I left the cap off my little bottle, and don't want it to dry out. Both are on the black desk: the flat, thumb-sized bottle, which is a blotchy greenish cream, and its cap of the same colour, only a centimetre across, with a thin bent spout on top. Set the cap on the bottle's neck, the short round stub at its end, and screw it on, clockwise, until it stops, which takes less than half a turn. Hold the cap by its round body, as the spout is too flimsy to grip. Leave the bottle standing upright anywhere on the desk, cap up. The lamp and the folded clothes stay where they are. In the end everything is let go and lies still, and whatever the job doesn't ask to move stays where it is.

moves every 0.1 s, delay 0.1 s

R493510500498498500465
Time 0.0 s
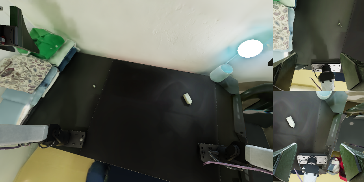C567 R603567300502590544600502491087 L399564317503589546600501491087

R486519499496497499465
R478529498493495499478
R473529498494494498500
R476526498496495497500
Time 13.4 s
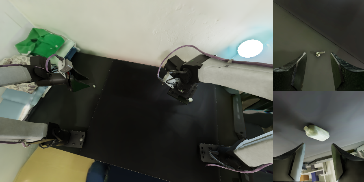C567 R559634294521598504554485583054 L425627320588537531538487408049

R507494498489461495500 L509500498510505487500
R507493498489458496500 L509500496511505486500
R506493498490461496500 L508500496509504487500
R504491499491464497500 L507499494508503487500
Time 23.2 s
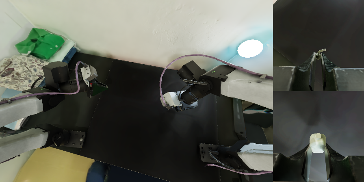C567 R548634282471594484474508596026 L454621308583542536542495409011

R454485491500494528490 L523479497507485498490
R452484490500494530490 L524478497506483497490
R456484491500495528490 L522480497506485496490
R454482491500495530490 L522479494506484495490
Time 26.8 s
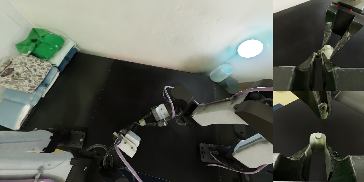C567 R498627261410514459458487590026 L491611262554518582582510444011

L502497500
hold
hold
hold
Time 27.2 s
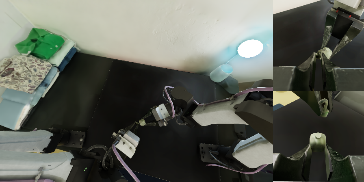C567 R498627261410513459458487590026 L492610262553516583584506446011

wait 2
L503501500499500501490
L506500501498500500490
L507501502497500501490
L506504502497501502490
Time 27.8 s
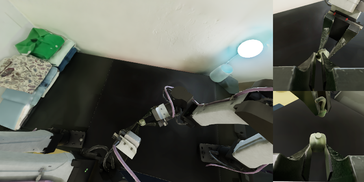C567 R498627261410513459458487590026 L493608261553516583584504446011

L506506504497501503490
L505508504497501505490
L506509503497501505490
L507509503497502505490
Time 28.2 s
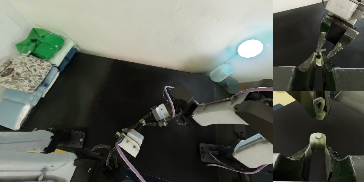C567 R498627261410513459458487590026 L496607262552516584585501447011

L506511503498502505490
L505511503498502506490
L507510502498502505490
L507508502499502505490
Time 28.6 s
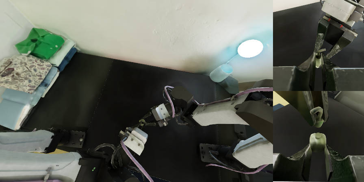C567 R498627261410514459458487590026 L498608262552517584585501447011

L504510502499502505490
L501511502499502505490
L500510502499503504490
L499509502499502504490
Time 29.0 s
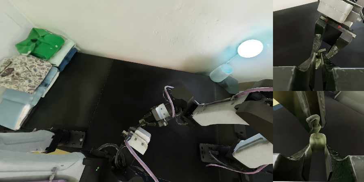C567 R498627261410514459458487590026 L500609263552518584585501447011

L499510501499502503490
L498511501499502504490
L498512501499502504490
L497512501499502503490
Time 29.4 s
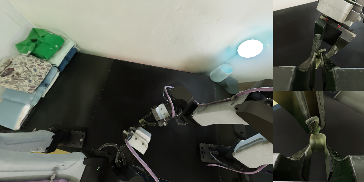C567 R498627261410514460458487590026 L500610263552518584585502447011

L497512501499502503490
L497513502499502503490
L496515502499502504490
L496517502499502504490
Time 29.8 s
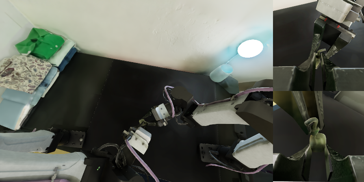C567 R498627261410514460458487590026 L500610263552518584585501447011

L495518503499502505490
L494518503499502505490
L494516503499502504490
L494515502499502504490
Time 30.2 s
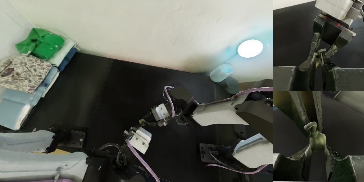C567 R498627261410514460458487590026 L500611263552518584585501447011

L495514502499502504490
L495513502499502504490
L495513502499502504490
L495513502499502504490
